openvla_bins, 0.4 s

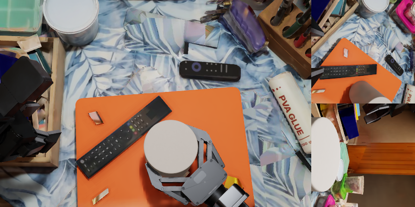R 16 74 841, -70 -70 18, 72 -67 17, 90. L -188 33 763, 33 -4 94, 64 74 -19, 52. Camera 998, 0 -25 -97

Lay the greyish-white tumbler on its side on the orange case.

127 121 104 115 127 120 175 128 128 128 128 128 128 126
